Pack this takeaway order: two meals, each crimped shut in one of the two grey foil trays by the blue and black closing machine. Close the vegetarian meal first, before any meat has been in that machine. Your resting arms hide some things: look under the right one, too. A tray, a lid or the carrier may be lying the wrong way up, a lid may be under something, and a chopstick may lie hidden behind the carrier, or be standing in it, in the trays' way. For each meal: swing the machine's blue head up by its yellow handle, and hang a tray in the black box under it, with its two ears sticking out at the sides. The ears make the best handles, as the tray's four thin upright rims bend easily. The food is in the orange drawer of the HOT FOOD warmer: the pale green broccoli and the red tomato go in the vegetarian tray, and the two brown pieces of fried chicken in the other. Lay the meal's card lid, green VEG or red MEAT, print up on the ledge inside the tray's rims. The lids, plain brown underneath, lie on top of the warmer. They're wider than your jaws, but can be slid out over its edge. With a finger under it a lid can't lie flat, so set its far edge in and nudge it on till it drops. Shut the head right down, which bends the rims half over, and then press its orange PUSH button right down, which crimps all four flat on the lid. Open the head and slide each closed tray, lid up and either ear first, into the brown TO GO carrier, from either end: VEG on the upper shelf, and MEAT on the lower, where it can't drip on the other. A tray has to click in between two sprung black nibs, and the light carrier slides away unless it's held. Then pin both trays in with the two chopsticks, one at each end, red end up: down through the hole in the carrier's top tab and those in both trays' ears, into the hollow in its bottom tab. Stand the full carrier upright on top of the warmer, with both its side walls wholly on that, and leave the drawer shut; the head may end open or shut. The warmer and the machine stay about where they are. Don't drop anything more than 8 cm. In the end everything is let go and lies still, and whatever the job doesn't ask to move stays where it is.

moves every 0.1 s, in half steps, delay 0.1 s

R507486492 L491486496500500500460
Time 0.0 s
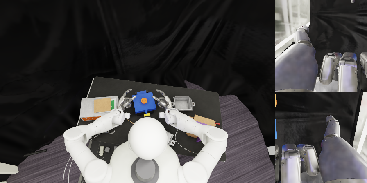C562 R533762384413486547467446423095e610721291 L492757383588474539478551583093e406729294

R514472487 L481472490500500500460
R534458477498498490460 L461456481500506510476
R548448465498494482460e557452449 L446444477500510520500e439448453
R580450453498490472475e568436425 L418452470502518538500e428432431
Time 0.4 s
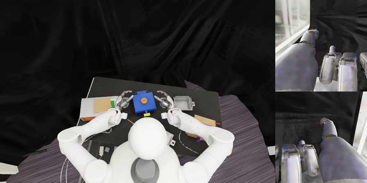C562 R538753379410492544466447422052e618713283 L485748379592480535478549584046e398721288

R600458442494486462494 L398464462502526551500
R612470442493486458500 L394478463501528555500
R615478443495484456500 L399490464501530555500
R617482443495482454500 L401492466501530555500
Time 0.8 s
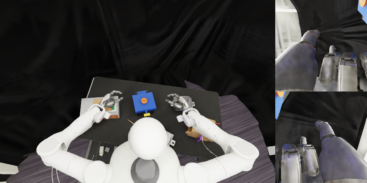C562 R560746366408522532461456419046e629700265 L464743370597518513481540590046e386708273

R616484441494482452500 L403492467502528557500
R614484441494484452500 L405492467502528557500
R614484441495484454500 L403492465501530555500
R614484441495482454500 L410492470502528551500
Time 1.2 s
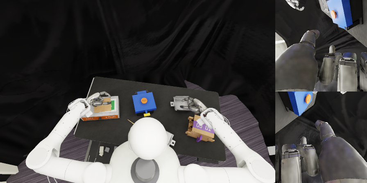C562 R581743355416551520459465416046e632695248 L446742364585553495485533593046e383703265

R612484442495484454500 L421492474502526549500
R605486445495484456500 L451494482501520536500
R600486449493484458500 L478496492501512522500
R564490466495488468500 L491498498500506510500
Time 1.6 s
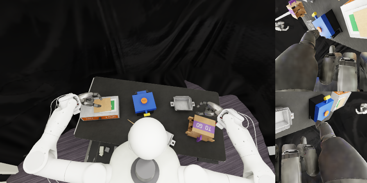C562 R605741343437577507460475412046e632693236 L433741359562576483492528596046e383701263

R531494483497492478500
R511498494498496490500
hold
hold
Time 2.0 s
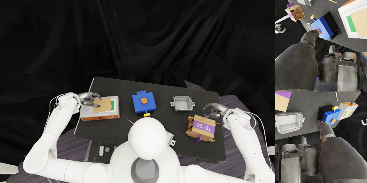C562 R611739339448585502462479410046e631693233 L432741359560578482493528596046e383701264

hold
R500502498501506506512 L500502500495494495492
R499504496503512514512 L500502498489488488492
R495516487506520529507 L499508496481476477500
R490524480509526541500 L499512496473468471500
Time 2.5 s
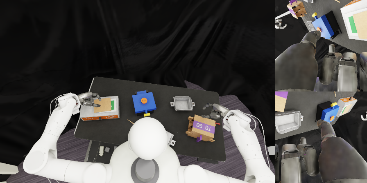C562 R610740338440580507458477412054e631693231 L432741358567572482488534593037e383702263

R490532471512528547500 L500518492471464467500
R488538464515528550500 L500520490470460463500
R489540457515530552500 L498524488468458462500
R489540455515530552500 L498524488468458464500
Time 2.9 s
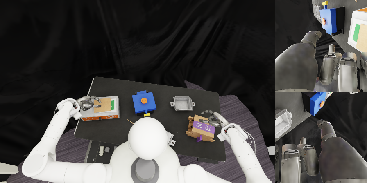C562 R608748332420552528451468419055e628693222 L432744357587549490476558578037e382703258

R494542450513532550500 L498526488468458464500
R496540444513534550500 L498528488469460461500
R503540436508536549500 L497530486469460461500
R510540430504538546500 L497530486468460464500
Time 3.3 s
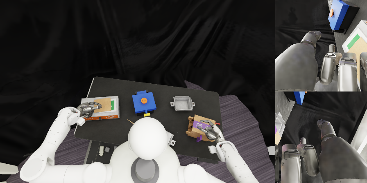C562 R606756320416515552447454428055e626693216 L432749354597522511476581554037e381703252

R519538426499542543500 L497530484468460462500
R525538425497544544500 L497530484468460462500
R532542430492544540500 L497530484466462462500
R538542435488544541500 L497532484466462462500
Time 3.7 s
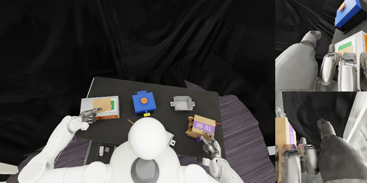C562 R611765305436491576445435447055e622695209 L432755351593500537490596527037e381703247

R543550442484544542500 L495534485466462462500
R547556449482542541500 L494534483465464460500
R547560460482542541500 L494534481465464460500
R548562465482542543500 L492534481465464460500
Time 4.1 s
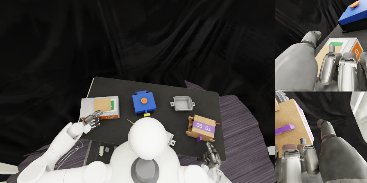C562 R622778292473487595458412476055e619698203 L431763348574486566519598499037e381702244

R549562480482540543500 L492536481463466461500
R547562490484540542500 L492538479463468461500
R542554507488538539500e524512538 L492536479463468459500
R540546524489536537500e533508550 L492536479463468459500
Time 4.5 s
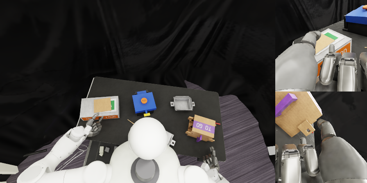C562 R631790289503494600481402495055e619701204 L429769344554487583546587484037e381702242

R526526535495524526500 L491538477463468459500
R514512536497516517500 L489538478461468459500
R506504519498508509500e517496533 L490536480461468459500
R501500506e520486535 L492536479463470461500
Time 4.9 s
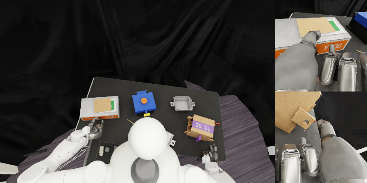C562 R636795296521500598498400500055e623703211 L427777340529500596575562478037e381702242

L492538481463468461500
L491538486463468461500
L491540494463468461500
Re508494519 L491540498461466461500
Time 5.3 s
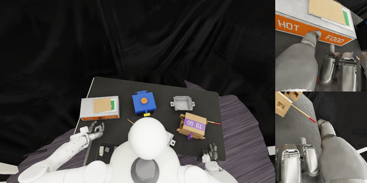C562 R636795296520500598499400500055e626701215 L425786337506525597595527488037e381703244

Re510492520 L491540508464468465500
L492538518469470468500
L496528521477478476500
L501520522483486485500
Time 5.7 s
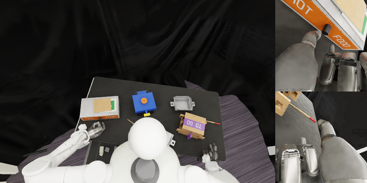C562 R636795296520500598499400500055e627700217 L423793340494545589600505504037e381705249

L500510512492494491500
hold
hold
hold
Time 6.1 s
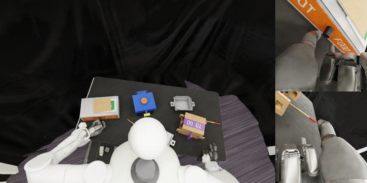C562 R636795296521500598499400500055e627700217 L423795342493549587600500508037e382705253

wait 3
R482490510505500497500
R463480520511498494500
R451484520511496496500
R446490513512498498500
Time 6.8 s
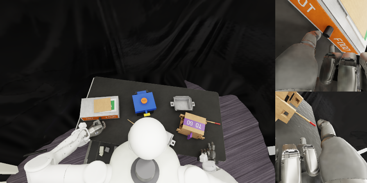C562 R631793298520495598496400496055e626702217 L423795342493550587600500508037e382705253

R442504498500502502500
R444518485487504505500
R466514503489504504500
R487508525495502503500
